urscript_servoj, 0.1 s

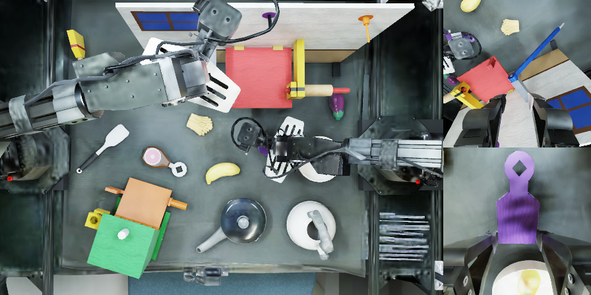R joints -4 7 37 1 47 18, 10 -169 26, 0 -2 -100, 93 -36 1, 46. L joints 12 16 -29 13 93 -47, 136 30 293, 26 -12 -96, 49 87 2, 33. Camera 1 2 868, 2 -2 -100, 1 -100 2
servoj([-0.0618, 0.1156, 0.6525, 0.0105, 0.8155, 0.3208]) # right
rq_move(73) # right
servoj([0.2116, 0.2714, -0.4998, 0.2247, 1.6192, -0.8226]) # left
rq_move(123) # left

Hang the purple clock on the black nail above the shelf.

servoj([-0.0792, 0.0082, 0.6179, 0.0451, 0.9041, 0.2609]) # right
rq_move(255) # right
servoj([0.0698, 0.1744, -0.3353, 0.3451, 1.4897, -0.9852]) # left
rq_move(122) # left
